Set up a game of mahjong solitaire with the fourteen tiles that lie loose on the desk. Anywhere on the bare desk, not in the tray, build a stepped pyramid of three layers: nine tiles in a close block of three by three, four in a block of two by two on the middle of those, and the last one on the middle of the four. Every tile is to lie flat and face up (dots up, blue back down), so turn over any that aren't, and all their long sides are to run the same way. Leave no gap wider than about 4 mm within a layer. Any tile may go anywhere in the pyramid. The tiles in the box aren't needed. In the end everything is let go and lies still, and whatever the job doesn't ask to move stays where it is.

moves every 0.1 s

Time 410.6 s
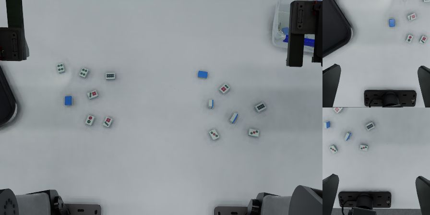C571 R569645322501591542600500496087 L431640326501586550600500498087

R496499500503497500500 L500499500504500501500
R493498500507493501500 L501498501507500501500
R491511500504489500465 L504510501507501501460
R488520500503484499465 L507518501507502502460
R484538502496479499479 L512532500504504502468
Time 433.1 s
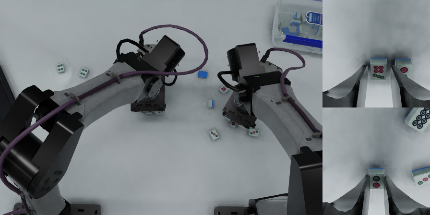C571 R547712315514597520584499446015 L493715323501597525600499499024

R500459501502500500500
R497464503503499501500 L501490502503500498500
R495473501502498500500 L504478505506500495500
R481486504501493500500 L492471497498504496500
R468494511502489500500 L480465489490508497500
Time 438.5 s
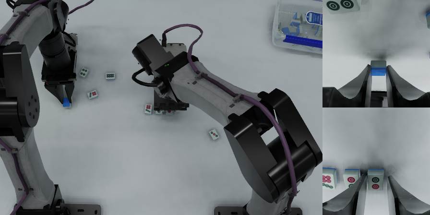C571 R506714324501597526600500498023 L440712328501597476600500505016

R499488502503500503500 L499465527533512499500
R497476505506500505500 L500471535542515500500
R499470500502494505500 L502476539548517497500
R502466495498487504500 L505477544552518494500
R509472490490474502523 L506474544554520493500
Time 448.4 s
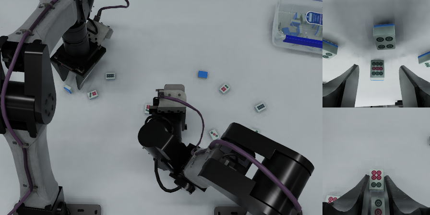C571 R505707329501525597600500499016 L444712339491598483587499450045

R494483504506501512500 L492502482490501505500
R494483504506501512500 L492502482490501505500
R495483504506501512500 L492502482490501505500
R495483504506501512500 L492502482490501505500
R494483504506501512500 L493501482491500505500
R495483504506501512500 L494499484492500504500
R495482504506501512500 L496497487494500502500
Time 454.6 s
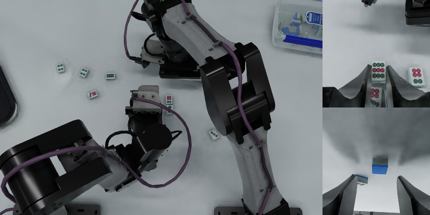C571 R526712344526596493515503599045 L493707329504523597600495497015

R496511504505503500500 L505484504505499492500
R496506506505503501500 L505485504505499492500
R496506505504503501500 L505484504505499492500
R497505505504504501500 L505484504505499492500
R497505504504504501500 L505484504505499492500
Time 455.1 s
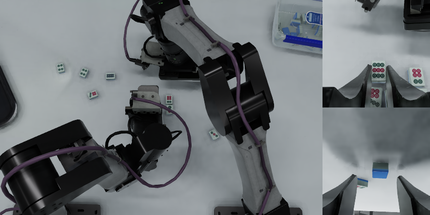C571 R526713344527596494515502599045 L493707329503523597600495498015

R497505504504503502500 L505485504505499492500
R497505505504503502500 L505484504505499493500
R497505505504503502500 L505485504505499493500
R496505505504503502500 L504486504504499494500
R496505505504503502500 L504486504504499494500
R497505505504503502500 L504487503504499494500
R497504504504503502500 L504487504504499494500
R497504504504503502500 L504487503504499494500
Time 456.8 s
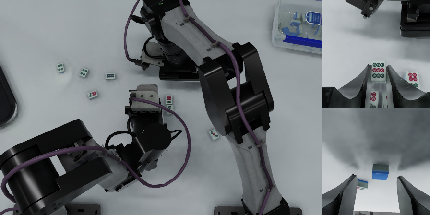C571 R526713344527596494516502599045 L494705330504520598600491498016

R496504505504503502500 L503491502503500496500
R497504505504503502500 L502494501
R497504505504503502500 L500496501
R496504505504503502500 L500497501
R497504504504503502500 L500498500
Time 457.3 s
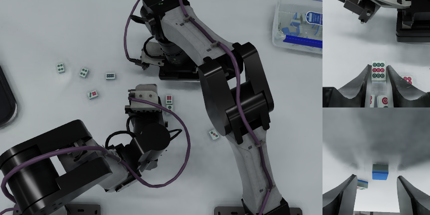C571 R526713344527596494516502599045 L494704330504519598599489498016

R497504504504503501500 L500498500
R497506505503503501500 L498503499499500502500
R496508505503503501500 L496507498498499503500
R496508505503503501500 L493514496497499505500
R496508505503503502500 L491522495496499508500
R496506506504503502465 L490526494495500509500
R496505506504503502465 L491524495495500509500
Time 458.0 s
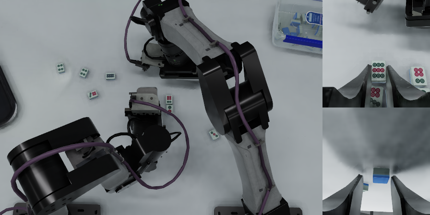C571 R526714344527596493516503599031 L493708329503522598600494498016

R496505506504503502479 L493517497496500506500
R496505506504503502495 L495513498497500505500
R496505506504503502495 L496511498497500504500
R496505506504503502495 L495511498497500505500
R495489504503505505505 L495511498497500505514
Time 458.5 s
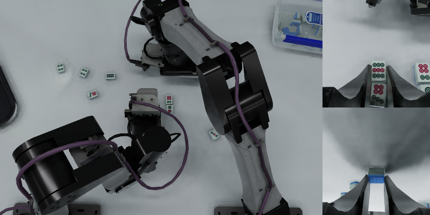C571 R526714344527596493516503599015 L492710329502523597600495499017

R495473502503506509500 L495511498497500505507
R494463503503506514500 L496511498497500505500
R493454503504505518500 L496510498497500504500
R494456511510508527500 L499500500499500501500
R492462518515510534500 L502489501501500498500
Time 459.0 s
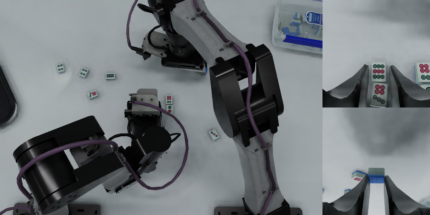C571 R526708345517598494521502598016 L492710329502523597600496499023

R494470521519514539500 L502496499496506503500
R494478524521516542500 L502504496491512509500
R495478526524517543500 L502508491483523512523
R496473529527518544500 L500511487477531514522
R498467531531517543500 L499503489474541512514
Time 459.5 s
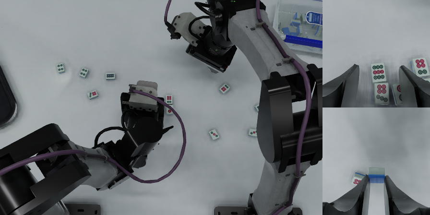C571 R533704346475596514546499589016 L492707329517533593599498483045

R499461533534516542500 L501499488471550510500
R501457533538514540500 L493504486469554513500
R503453534540513538500 L492504483469557514500
R506448532543512536500 L488510480468557517500
R509443531546512533500 L482515477467556519500
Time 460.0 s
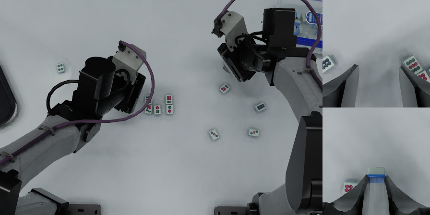C571 R541702347451572550569497572016 L482704335545564562580501440045

R511440525548512529500 L480513476468555520500
R514437521549511526500 L477510474469554521500
R513446517544510521500 L474502477473553522500
R513456513540508518500 L470497482476551524500
R509461509534505513500 L475498489482546523500
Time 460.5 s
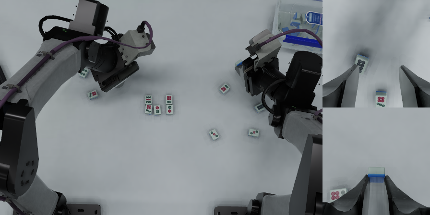C571 R549701346452538579585496553016 L474705341542589517536501407045

R506465507530502508500 L480498494487541522500
R502477506523500505500 L484502493490532517500
R499490504516498503500 L487505493491525513500
R498496505511498501500 L492516493494517507500
R498496506508500500500 L496524496497510504500
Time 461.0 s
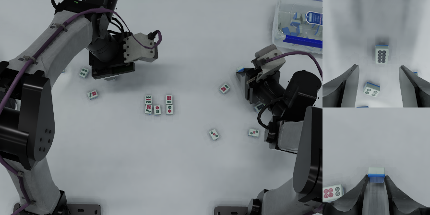C571 R550707345454531583587498549016 L469707345528596503506502400045

R498492506508500501500 L498523494496504502500
R499493503506501501500 L498521491495500502500
R498489503506500501500 L499515490494500502500
R498484505508500500500 L500511489494500501500
R498482506509499500500 L500508488494500500500
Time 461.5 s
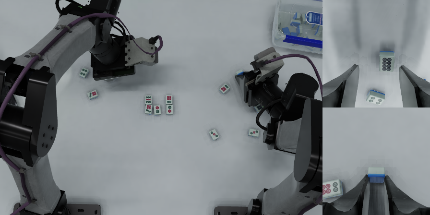C571 R550711345455533583588500547016 L469711346526597505504504400045

R498482506509499500500 L500508487493500500500
R498481506509499500500 L499508486493500500500
R498481506509499500500 L499507486493500500500
R498481506509499500500 L499507486493500500500
R498481506509499500500 L499507486493500500500
R498481506509499501500 L499507487493500500500
R498482506509499500500 L499506486493500500500
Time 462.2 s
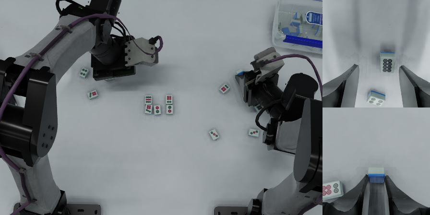C571 R550710345456532584588500547016 L469711346526597505504504400045

R499483506508499500500 L499506486493500500500
R499485505508499500500 L499506486493500500500
R499486504507499499500 L499506486493500500500
R499486504507498499500 L499506486493500500500
R499487504507498499500 L499506487493500500500
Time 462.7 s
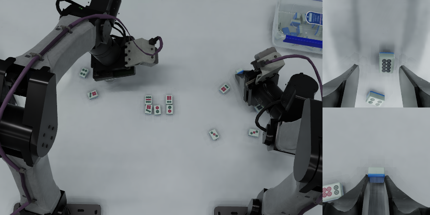C571 R550709345456531584588500547016 L469712346525597505504504400045

R499487504507498499500 L500505488493500500500
R499487505507498499500 L500504490494500500500
R499487505507498499500 L501502492496500499500
R499487504507498499500 L501500493497500499500
R499487504507498499500 L501500494497500499500
R499487505507498499500 L501500494497500499500
R499487504507498499500 L501499494497500499500
R499487504507498499500 L501499494497500499500
R499487504507498499500 L501499494497500499500
R499487504507498499500 L501499494497500499500
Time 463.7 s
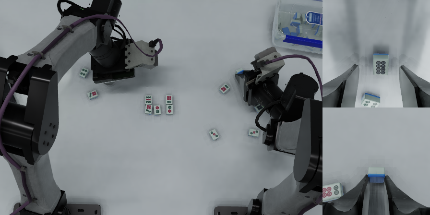C571 R550709345456530584588500547016 L468713344525597501504500400045

R499489504506498499500 L501501493496500499500
R498492503504498500500 L501503494496500499500
R498498501 L502503496497500499465
R498501500501498501500 L502502497498500499465
R497503499500498501500 L502501498498500499479
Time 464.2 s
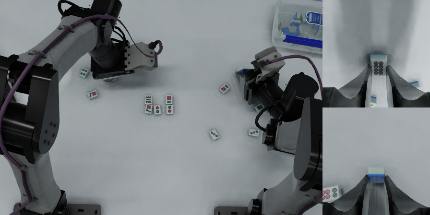C571 R550709346456529585588498547016 L468714343524597499504498400015

R497504498 L502500498498500499495
R498502499 L502500498499500499495
R498501499 L502500498499500499495
R498499500500499501520 L504485499500495498504
R498498500501499501520 L506470500501489498500
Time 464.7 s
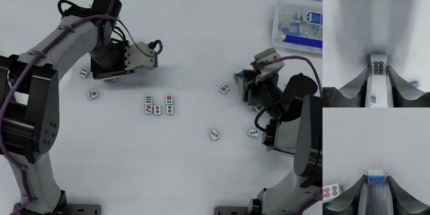C571 R550710346456530585588499547028 L468714343524597499507497400015

R498498500501499501515 L513466500503476497500
R498498500 L521463504506466496500
R498492500498499501500 L531464506509454495500
R498486500496499502500 L535469508511446495500
R500479498494499499500 L536478503509441495500
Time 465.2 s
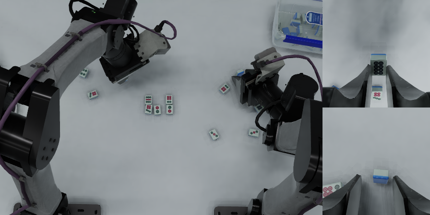C571 R550708345455531584588500547035 L478707339524597509548496412015

R502475498493499496500 L535483500508439494500
R503482496487500492510 L533485498507438494500
R503495492481501490510 L533483499508437494500
R504506489472502486506 L533485499508439496500
R506513485467503483500 L533489499507442498500
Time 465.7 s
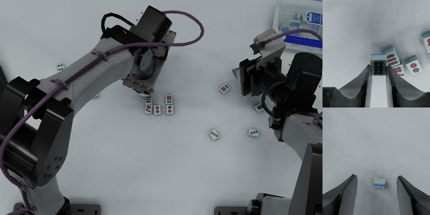C571 R550700346458545579588500547045 L491708331512597520592496462015

R506518483461503481500 L529489499507453498500
R507522478457503480500 L525489500507464499500
R508520477456502479500 L516495504506476499500
R510520473455501478500 L509503507505485499500
R510514469455501478500 L503507509504490499500
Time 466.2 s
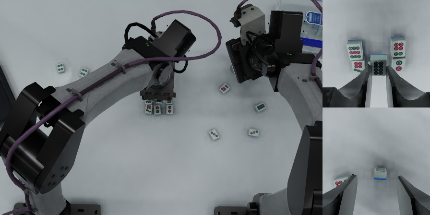C571 R549702348472581552589501546045 L499708327505597524600496495015

R510508468455502478500 L501509509504493500500
R511503466455501477500 L501507509504496501500
R512500463455501477500 L501503510505497500500
R512496461454501477500 L502501511506498500500
R512492460454502477500 L502499511506498500500
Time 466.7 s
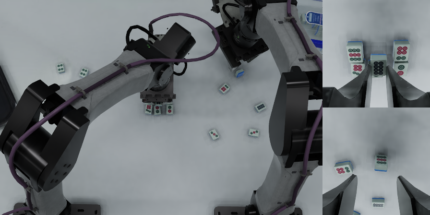C571 R548703349492599513588501547045 L499710327504597523600497498016

R511491466458501479500 L502498511506499500500
R510490471463500480500 L502498510505499500500
R509494476470499485500 L502498510505499500500
R508498480476499488500 L502498510505499500500
R508511482483500491500 L502498510505499500500
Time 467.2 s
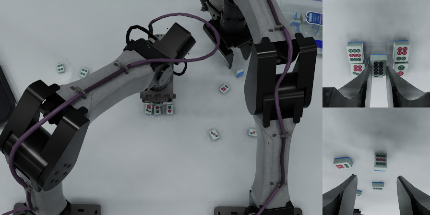C571 R547705351506599487588501547045 L499710327503597524600497499016

R508523486488500493500 L502498510505499500500
R507523484490500494500 L502498509505499500500
R506522483491500494500 L502498508504499500500
R506514484492500494500 L502499505
R505507486493500495500 L501499504
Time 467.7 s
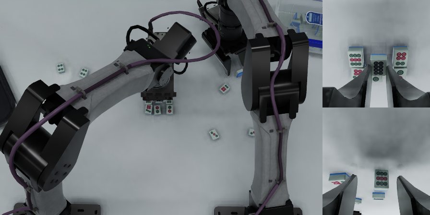C571 R547713349508598483588501547045 L499710329503596527600497500016

R506503487493500495500 L502499503
R506502486492500495500 L502499503
R507501485492500495500 L502499503
R507501485492499495500 L501499502
R507501485492499495500 L501499502
R506501485492499495500 L502499503
R506501485492499495500 L501499502
R506501485492499496500 L501499503
R507501485492500496500 L501499502
R507501484491500496500 L502499502
R507501484491500496500 L501499502
R507501484491500496500 L501499502
R507500484491500496500 L501499503
R507500484491500496500 L501499502
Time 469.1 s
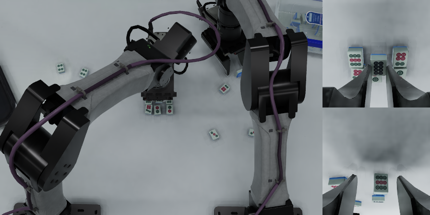C571 R547714350509598483589500546045 L499710329503596527600497500016

R506499485492500496500 L501499502
R506497485493500496500 L501499503
R506497485493500496500 L501499503
R506497485493499496500 L501499503
R506497485493499496500 L501499502
R506496486493499496500 L501499502
R505496486493499497500 L501499502
R505496486493499497500 L501499502
R505496486493500497500 L501499502
R508496484492499495500 L501502501
R510496482490499494500 L500504501499501500500
R511496481490499493500 L499507499498501501500
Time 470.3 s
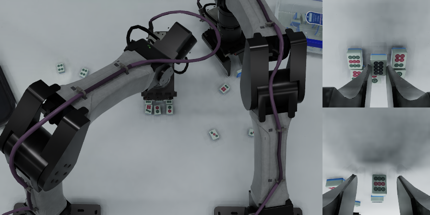C571 R548714350511598482588498547045 L499710329503596528600497500016

R510496481490499494500 L498511498497500502500
R509495481490499495465 L498510498497501502500
R508495481490499495465 L498509498498501502500
R507496486493499496479 L499505499
R506498490495499496495 L499502499
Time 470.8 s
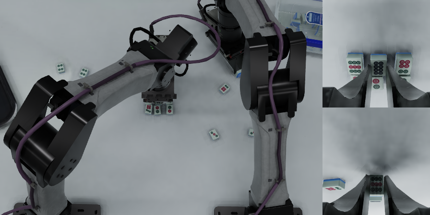C571 R549714350513598482588497547015 L498713328501597525600499500016

R505498490495499497495 L499501499499501500514
R505498490495499497495 L499501499499501500507
R505499490494499497505
R505498490495499497500
R505498490495499497500
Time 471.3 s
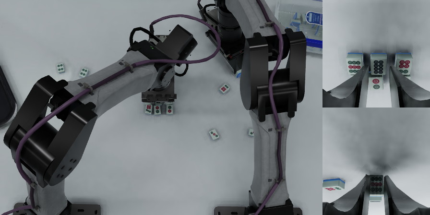C571 R549714350513598482588497547015 L498713328501597525600499500023

R505498490495499497500
R505498490495499497500
R501482489496500499500
R497467488497501502500
R490463493504503506500 L502489502502500498500
R483461500511506509500 L504477504506500495500
R473460507522509513500 L499471505504502495500
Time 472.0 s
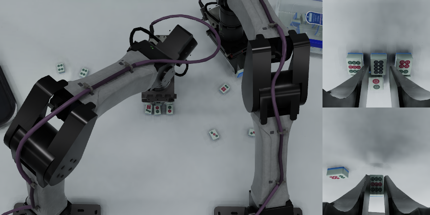C571 R548710348511598484590497544015 L499713329501597525600499499023

R466464514531511517500 L494465506502504495500
R459471518538513519500 L472468508500503496523
R456475523544514521500 L452472510499501498523
R457476525547516519500 L435475521502497498514
R459472528550517518500 L427480527504496498500
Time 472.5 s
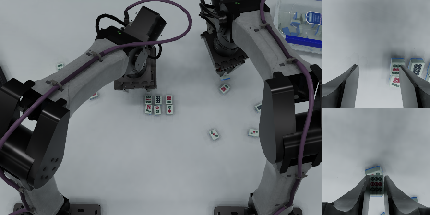C571 R537705344497598521595497530015 L482708335501597526600498503045

R459466530552517518500 L424487531504496498500
R459461531554518519500 L425491535503496498500
R461455529554519519500 L425492529501496498500
R463451528555520519500 L425492525500496498500
R465446524555521519500 L435493525500495497500
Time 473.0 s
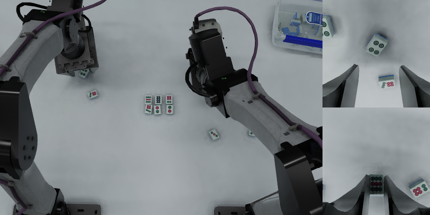C571 R524704341492575565599499513015 L447707347496597525598499518045

R467443521556522519500 L444495525500495496500
R469449515552521518500 L464505520502498497500
R471456509549521517500 L478515516503500498500
R474463505543518514500 L493518508502500500500
R478471501536514511500 L501518504501499502500
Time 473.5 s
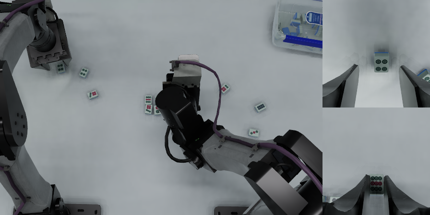C571 R511703337497541591600501503015 L433711352495597524597499525045

R483474501529510509500 L503512501
R486475502523507507500 L503505502
R490478506517505506500 L502500503
R493483507512503506500 L501500502
R495487508508503506500
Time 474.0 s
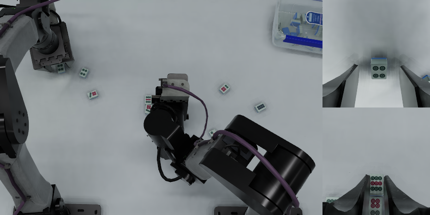C571 R506705335501523597600502499015 L433714352495597524597499524045

R493490507506502507500
R494490505505501507500
R493490504505501507500
R493487504505501508500
R493486504505501507500
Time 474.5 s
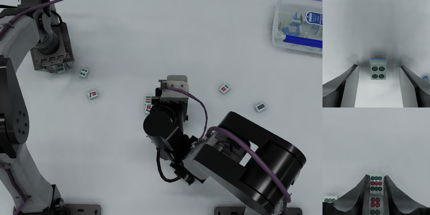C571 R506707335501523597600502498015 L434714352494597524597499525045

R494486504505501507500 L500498501
R494486504505501507500 L500498501
R494486504505501507500 L500498501
R494486504505501506500 L500498501
R494486505505501506500 L500498501
R495486505505501506500 L500498501
R495486505505501506500
R495486505505501506500 L500498501
R495486505505501506500
R495486505505501506500 L500498501
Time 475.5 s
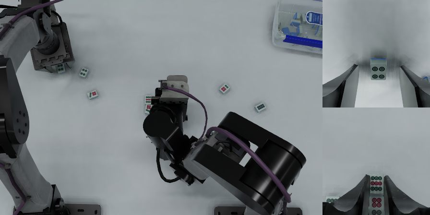C571 R505706335501523597600504498015 L434714352494597524597500526045

R495487504505501506500
R496490503504501504500
R497492503503501503500
R498495502
R498496502
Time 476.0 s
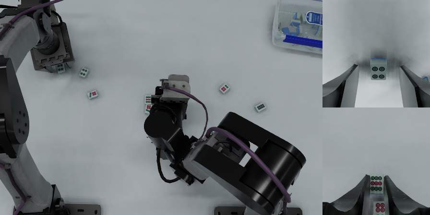C571 R505704336501519598600507497015 L434714352494597524597500526045

R498497501
R498498501
R498498501
R498498501
R498498501
R498498501
R498498501
R498498501
R498502501499500500500 L500499501501500500465
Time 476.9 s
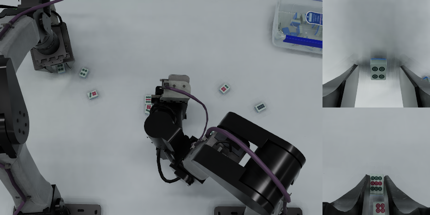C571 R505704336501519598600508497015 L434714352494597524597500526038

R499505500499500499500 L500499501501500500465
R500512499497500497500 L500499501501500500478
R502517498496500495500 L500499501501500500495
R502518498496500495500 L500499501501500500495
R503517498496500495500 L500499500501500500495
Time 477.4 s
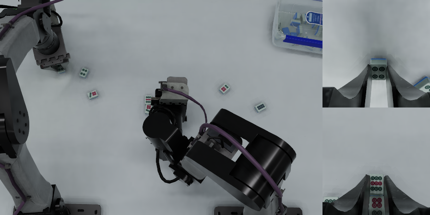C571 R505708335502522598600504497015 L434714352494597524597500526016

R502514499497500496500 L500484499501500500504
R502511499497500497500 L500469498
R502511498497500497500 L500462500502500500500
R502511497497499496500 L500460502503500500500
R502511497496499496514 L500473499
